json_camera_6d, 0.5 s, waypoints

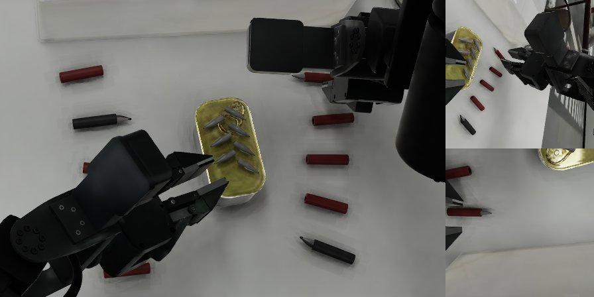R 122 -81 940, -16 0 99, 6 -100 1, 24. L -19 29 804, 67 -28 69, 54 82 -19, 17. Camera 856, 17 -34 -93
{"right": {"position": [0.122, -0.081, 0.940], "rotation": [-0.985, -0.058, -0.162, 0.058, -0.998, 0.008], "gripper": 0.024}, "left": {"position": [-0.019, 0.029, 0.804], "rotation": [0.508, -0.504, -0.699, 0.544, 0.816, -0.194], "gripper": 0.017}}

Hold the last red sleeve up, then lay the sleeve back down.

{"right": {"position": [0.119, -0.076, 0.956], "rotation": [-0.985, -0.058, -0.163, 0.058, -0.998, 0.005], "gripper": 0.019}, "left": {"position": [-0.019, 0.029, 0.805], "rotation": [0.508, -0.505, -0.698, 0.546, 0.815, -0.193], "gripper": 0.018}}
